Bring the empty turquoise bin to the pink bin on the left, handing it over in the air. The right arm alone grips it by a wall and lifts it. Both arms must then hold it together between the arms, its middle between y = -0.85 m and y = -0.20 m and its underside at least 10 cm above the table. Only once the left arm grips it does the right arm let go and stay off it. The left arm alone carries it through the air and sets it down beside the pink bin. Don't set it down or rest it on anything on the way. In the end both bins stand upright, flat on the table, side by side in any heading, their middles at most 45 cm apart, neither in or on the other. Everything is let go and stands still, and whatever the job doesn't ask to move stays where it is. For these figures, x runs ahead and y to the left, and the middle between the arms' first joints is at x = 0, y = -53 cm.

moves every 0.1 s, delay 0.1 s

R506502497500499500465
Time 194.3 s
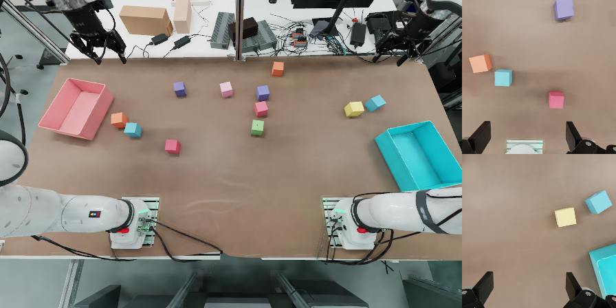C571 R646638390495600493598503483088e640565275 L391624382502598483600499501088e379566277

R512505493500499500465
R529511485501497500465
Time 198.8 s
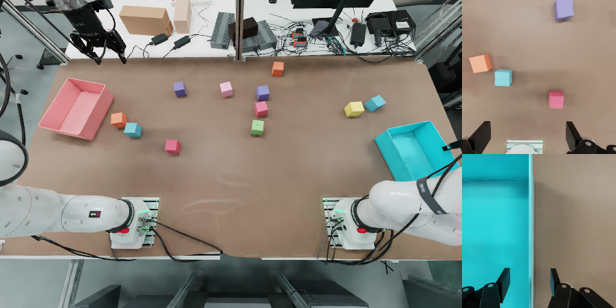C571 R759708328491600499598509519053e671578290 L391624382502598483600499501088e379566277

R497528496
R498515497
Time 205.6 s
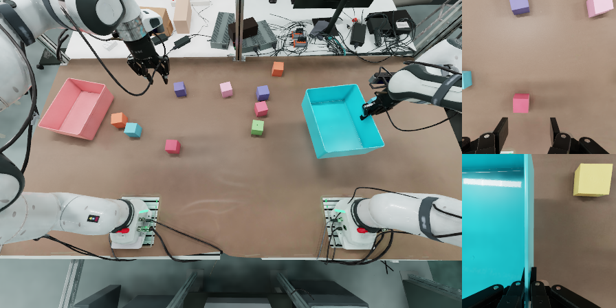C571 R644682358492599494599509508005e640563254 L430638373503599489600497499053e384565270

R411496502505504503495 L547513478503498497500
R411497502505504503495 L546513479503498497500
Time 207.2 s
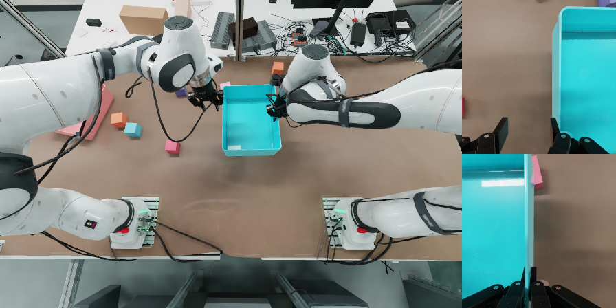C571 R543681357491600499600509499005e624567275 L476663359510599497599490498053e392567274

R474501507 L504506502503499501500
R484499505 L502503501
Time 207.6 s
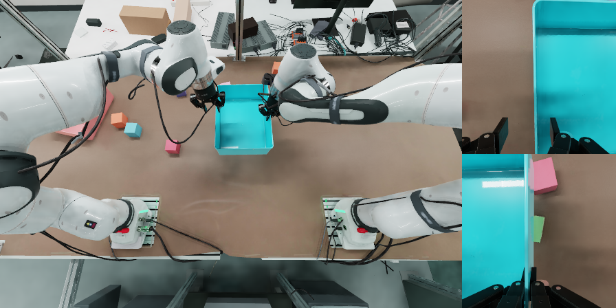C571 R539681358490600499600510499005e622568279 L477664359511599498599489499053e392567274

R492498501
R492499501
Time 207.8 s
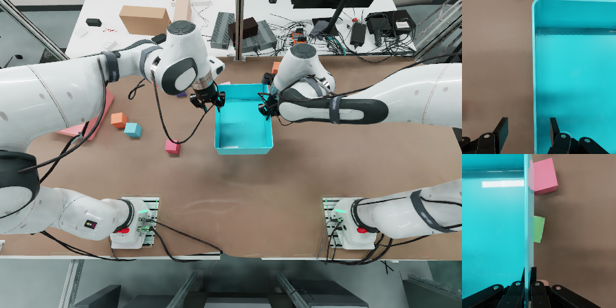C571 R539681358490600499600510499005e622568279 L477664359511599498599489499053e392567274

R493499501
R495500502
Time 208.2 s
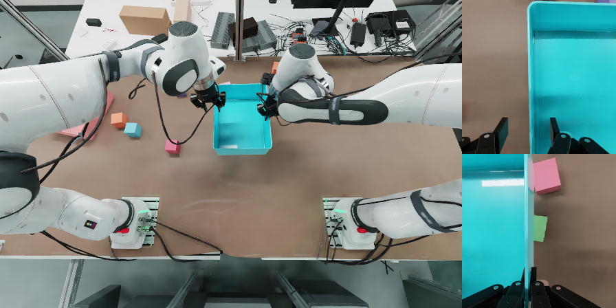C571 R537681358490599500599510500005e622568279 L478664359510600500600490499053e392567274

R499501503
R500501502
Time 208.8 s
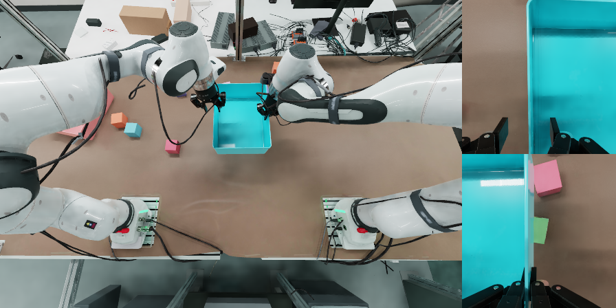C571 R537681359489599500599511499005e622568280 L478665359509600500600491499053e392567274

hold
L499504500
L500509500
L501522500
L502532501500498500500
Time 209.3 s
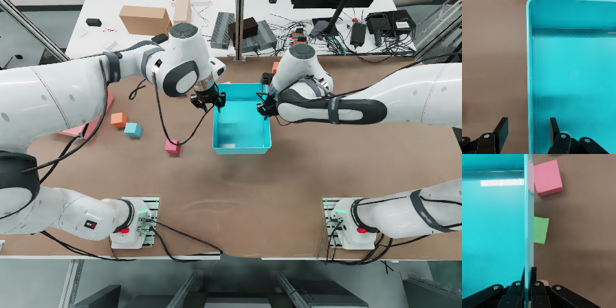C571 R537681359489599500599511499005e622568280 L477666360509600500600491499053e392567275

L504540500
L506544499
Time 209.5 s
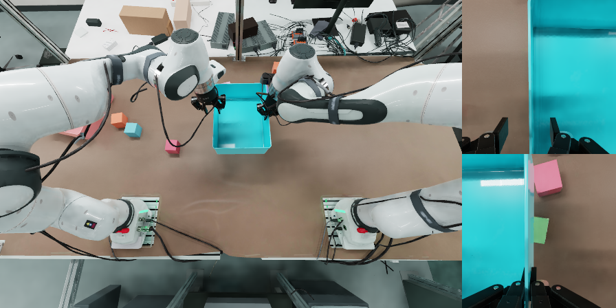C571 R537681359489599500599511499005e622568280 L477670360509600501600491500053e393568276

L506536499
L505527499
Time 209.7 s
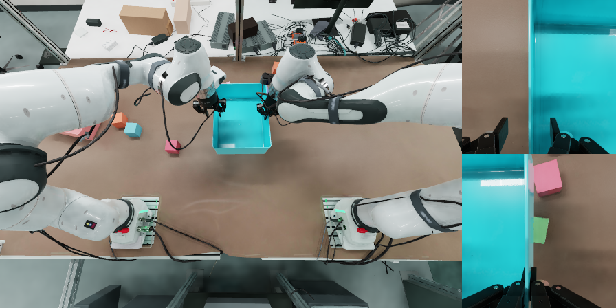C571 R537681359489599500599511499005e622568280 L478677360509600501600491501053e394568278

L504514500
L502504500
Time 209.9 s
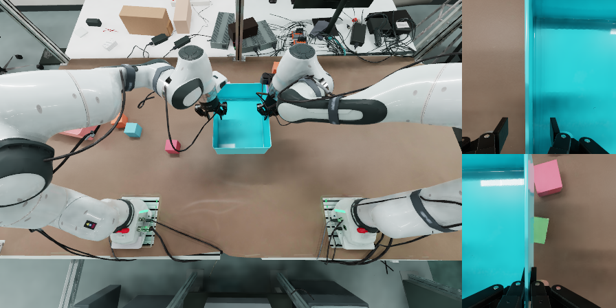C571 R537681359489599500599511499005e622568280 L478682360509600500600491501053e395569280

hold
L501497499
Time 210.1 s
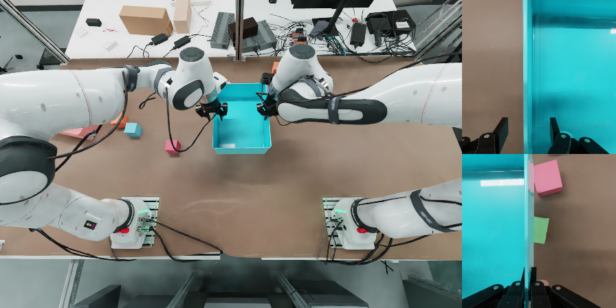C571 R537681359489599500599511499005e622568280 L479683360510600500600490501053e395570281

L501497499500500500460
L501497499500500500460
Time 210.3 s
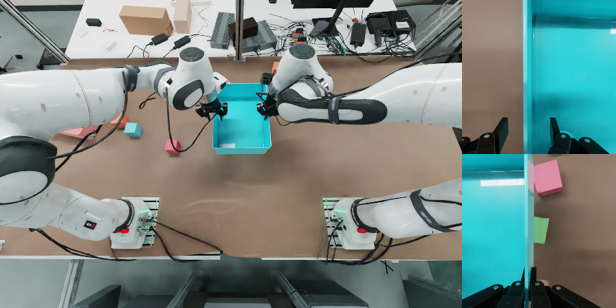C571 R537681359489599500599511499005e622568280 L479683360510600500600490501053e395570281

L501497499500500500460
L500497500500500500464
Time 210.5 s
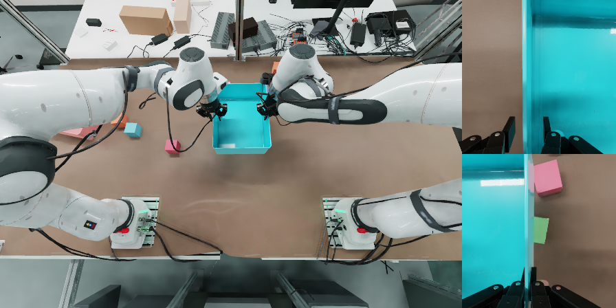C571 R537681359489599500599511499005e622568280 L479683360510600500600490501029e395570281

L500497500500500500479
L500498500500500500490
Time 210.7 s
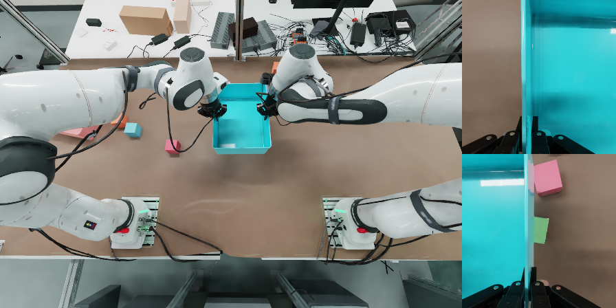C571 R537681359489599500599511499005e622568280 L479683360509600500600491501004e395570281

L500498500
L500498500
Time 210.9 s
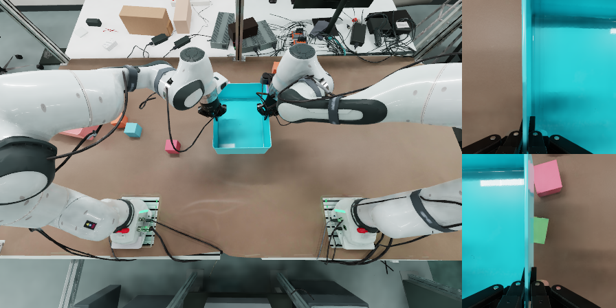C571 R537681359489599500599511499005e622568280 L479682360509600500600491501004e395570281

L500498500
L500498500
L500498500
L500498500
L500498500
L500498500
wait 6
R500501499499500500535
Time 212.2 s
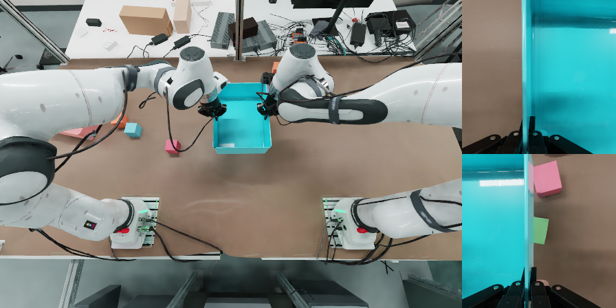C571 R537681359489599500599511499005e622568280 L479682360509600500600491501004e395570281

R500501499499500500535
R500501499499500500535
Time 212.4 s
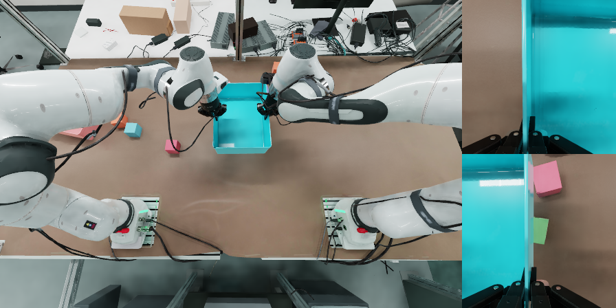C571 R537681359489599500599511499011e622568280 L479682360509600500600491501004e395570281

R500501499499500500522
R500501499499500500509
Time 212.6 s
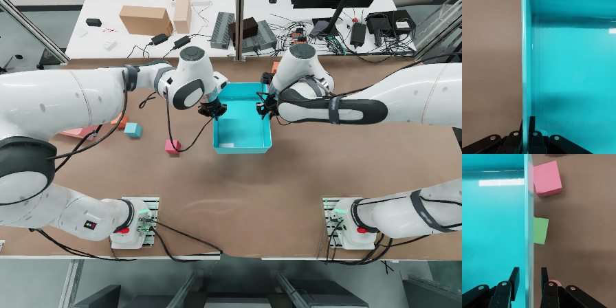C571 R537681359489599500599511499040e622568280 L479682360509600500600491501004e395570281

hold
hold
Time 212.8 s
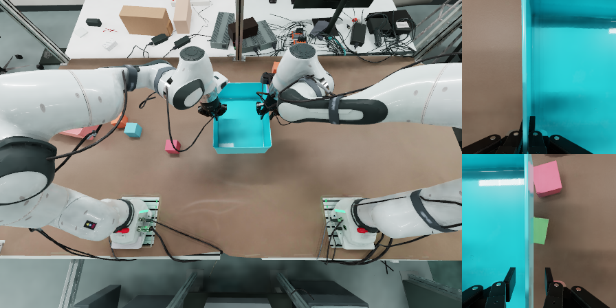C571 R537681359489599500599511499039e622568280 L479682360509600500600491501004e395570281

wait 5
R501491499
R502482499
R506458500
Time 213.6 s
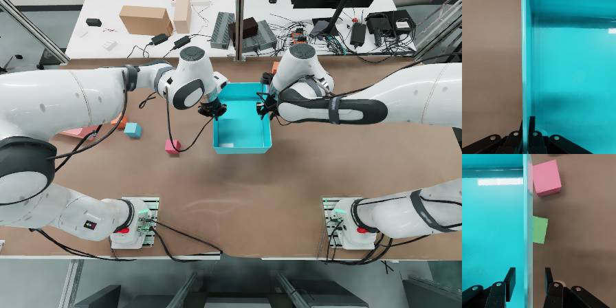C571 R537681359489599500599511500039e622568279 L479682360509600500600491501004e395570281

R511436501
R526425502 L494500501
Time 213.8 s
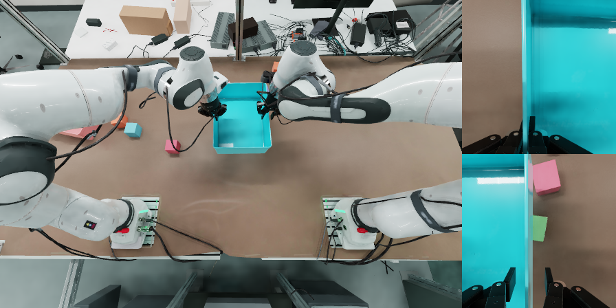C571 R538677358490599499599510500039e623568278 L479682360509600500600491501004e395570281

R539423501 L489501504
R540440500 L476501509500498500497
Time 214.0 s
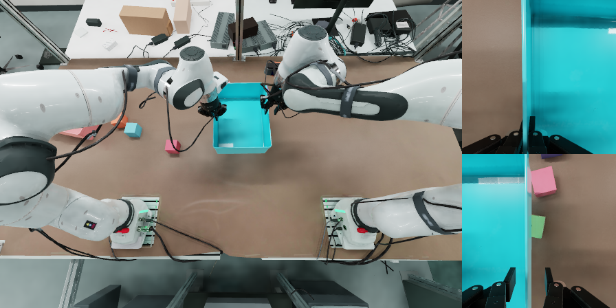C571 R542663359490599499599510500039e625566271 L479682360509600500600491501004e395570281

R536457499 L463502514500496500497
R522478499 L446503519500495499497
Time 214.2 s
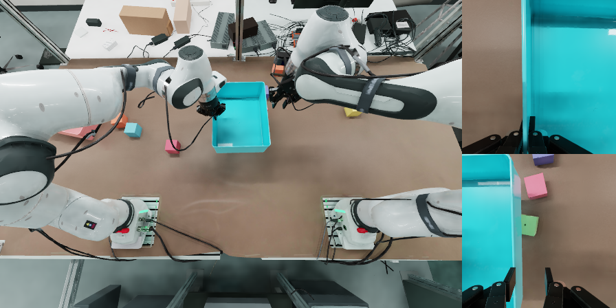C571 R548654359489599500599511500039e628564266 L475682362509600500600491503004e394569281

R511493499 L435503523500495499497
R505501499 L427503525500495498497
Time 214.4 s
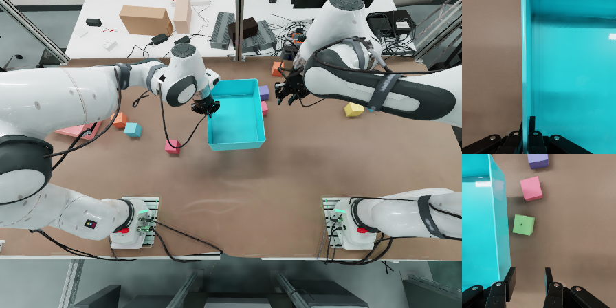C571 R550652359489599500599511500039e628564263 L469683365508600500599492506004e393569280

R503503499 L424503527500494498497
R502501500 L424504527501494497497
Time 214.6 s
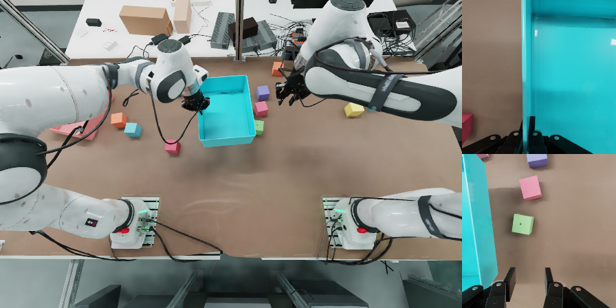C571 R551653358490599499599510500039e629564263 L454683370508600500599492511004e389568279

R501498502 L426505527501494497497
R500497502 L427505527501494497497
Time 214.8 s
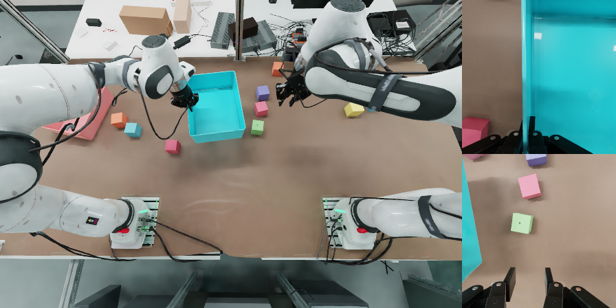C571 R551653358489599499599511499039e629564263 L442683375508600500598492516004e387567278

R499497501 L428506527501494498497
R499497501 L429506528502494498497
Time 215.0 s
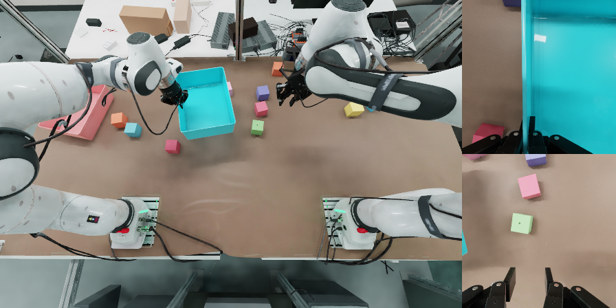C571 R552653358489599499599511499039e629564263 L430684380508600500598492520004e385567278

R499498501 L430506529502494497497
R499498501 L431506529502494497497
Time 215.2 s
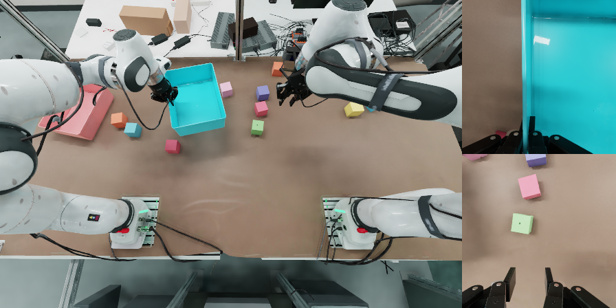C571 R552653358489599499599511499039e629564263 L422684383508600501597492524004e383567279

L431507530501494497497
L432508532501495497497
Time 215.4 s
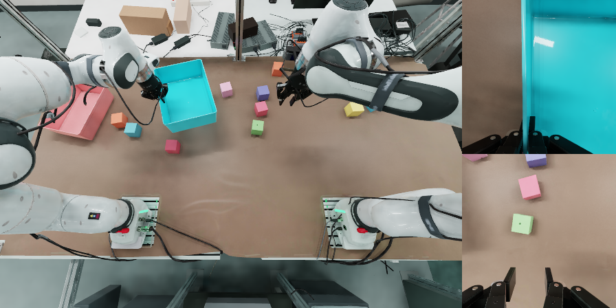C571 R552652358489599499599511499039e629564263 L407684388508600502595492529004e381567279

L433510535501495497497
L433511539501495497497
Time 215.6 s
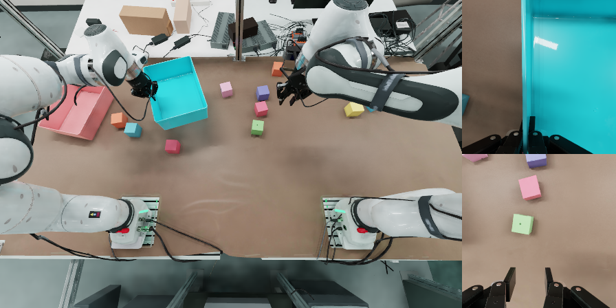C571 R551652359489599500599511499039e629564263 L396683391508600503594491533004e379567280

L433513541500494498497
L433515543500494498497
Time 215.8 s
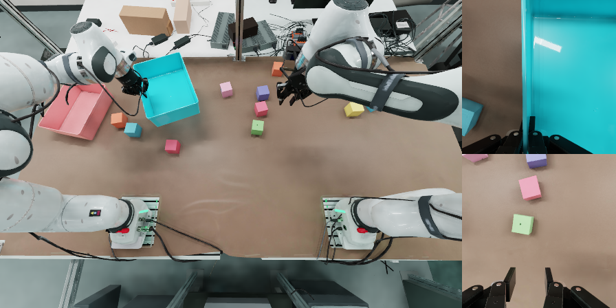C571 R551652359489599500599511499039e629564263 L387683394508600504593491536004e377568282

L433516543499495497497
L432516543499495497497
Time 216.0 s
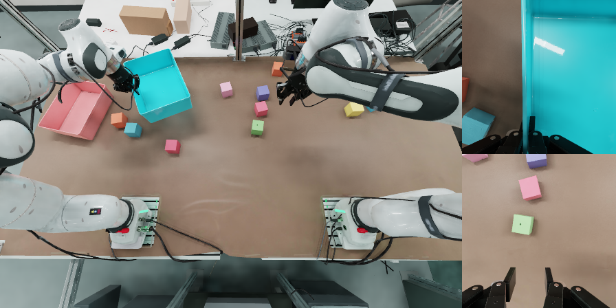C571 R551652359489599500599511499039e629564263 L374684400508600506591491541004e375570287

L432516543499495497497
L432524544499496498497
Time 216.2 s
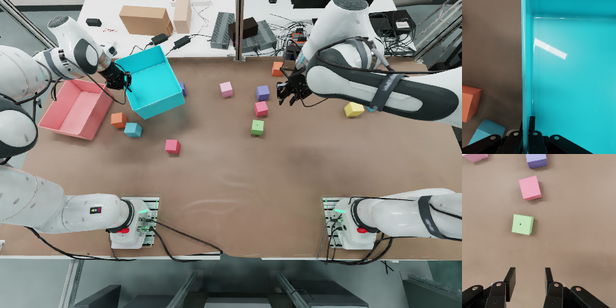C571 R551652359489599500599511499039e629564263 L366685404508600506589490544004e373571290

L433531544499498498497
L444548540
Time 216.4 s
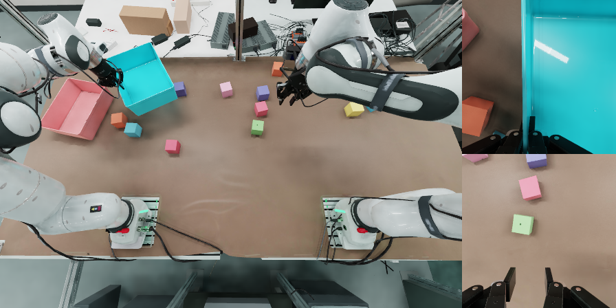C571 R551652359489599500599511499039e629564263 L352686410507600506587490548004e369575297

L454561536499502497497
L471568528499503497497
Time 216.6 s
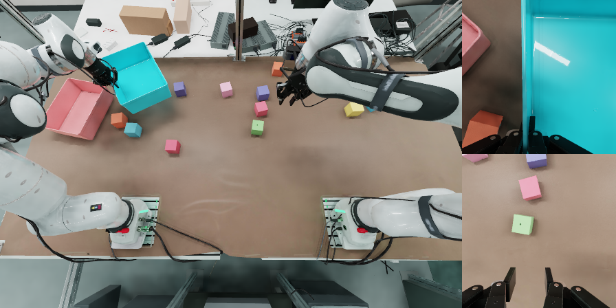C571 R551652359489599500599511499039e629564263 L346690413508600506587490549004e367578301

L482569523500503498497
L492560518501502498497
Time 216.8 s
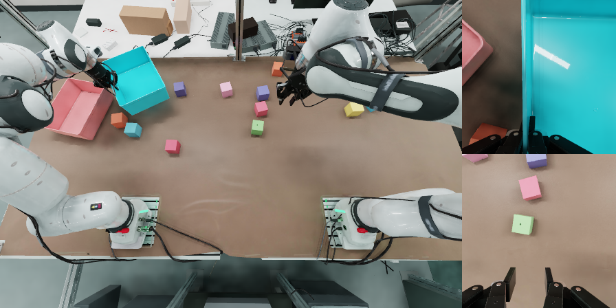C571 R551652359489599500599511499039e629564263 L340701416508600504587491549004e364584308

L497551513501502498497
L498538510501503498497
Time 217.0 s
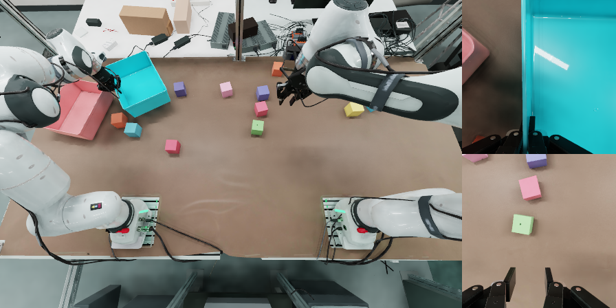C571 R551652359489599500599511499039e629564263 L340709417508600504587491549004e363588312

L499530509501503498497
L499524509502503498497
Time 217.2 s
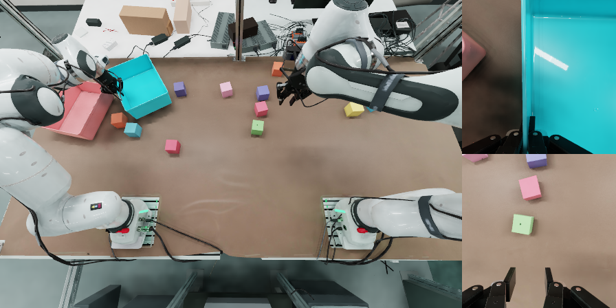C571 R551652359489599500599511499039e629564263 L340713418508600504587491549004e363589314

L499522508502502498497
L500520507502502498497
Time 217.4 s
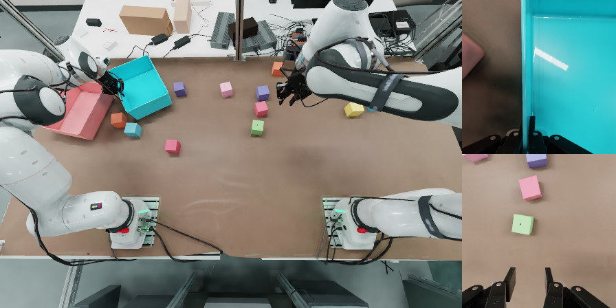C571 R551652359489599500599511499039e629564263 L340714418508600504587491549004e363590314

L500517507501502498497
L500516506501503498497
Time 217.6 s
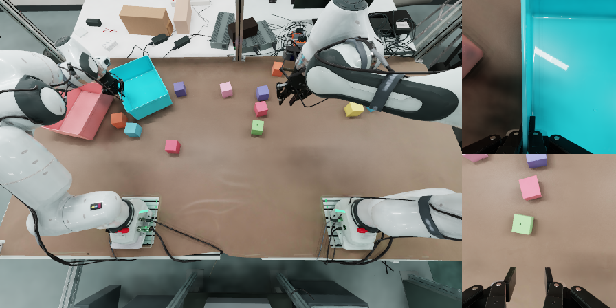C571 R551652359489599500599511499039e629564263 L340715418508600504587491549004e363590314

L500514507501503498497
L500514506501503498497
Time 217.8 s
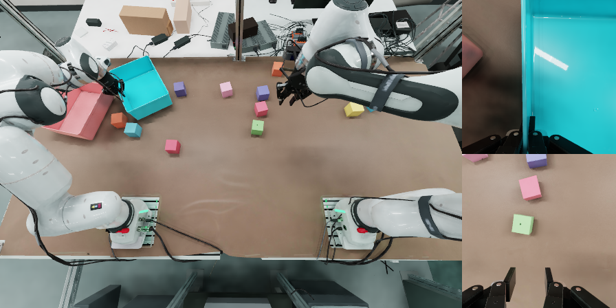C571 R551652359489599500599511499039e629564263 L340715418509600504587491549004e363591315

L500514506501502498497
L500513506
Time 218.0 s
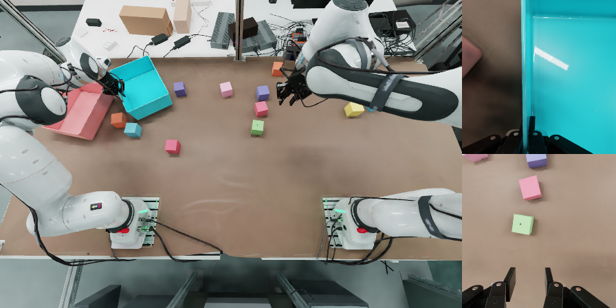C571 R551652359489599500599511499039e629564263 L340715418509600504587490548004e363591315

L499510505
L499505503
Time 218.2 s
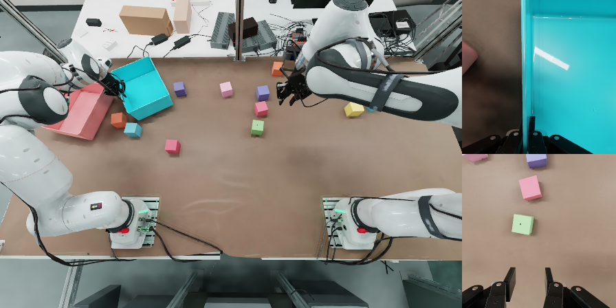C571 R551652359489599500599511499039e629564263 L340718419510599504587489547004e362592316

hold
L500497500
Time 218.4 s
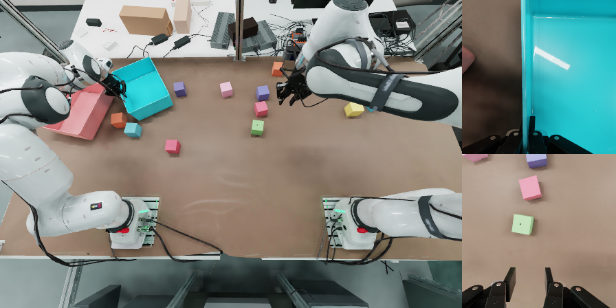C571 R551652359489599500599511499039e629564263 L340719420510599505587489547004e362594317

L501497498
L501498498
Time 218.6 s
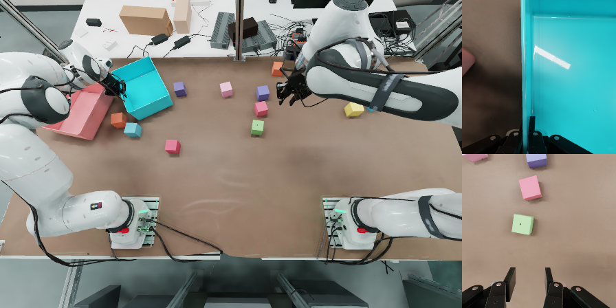C571 R551652359489599500599511499039e629564263 L339719420510599505587489547004e362594317

L501498497
L501498497
L501498497
L501498497
L501498497
L501498497
L501498497500500500525
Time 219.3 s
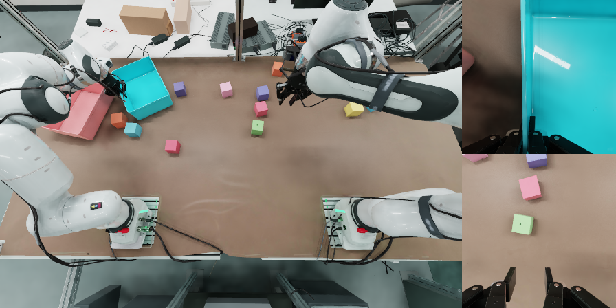C571 R551652359489599500599511499039e629564263 L339719420510599505587488547004e362594317

L501498497500500500525
L501498497500500500525
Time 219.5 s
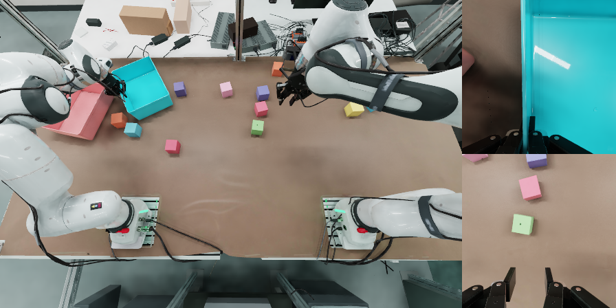C571 R551652359489599500599511499039e629564263 L339719420510599505587488547011e362594317

L501500496500501501513
L500502495
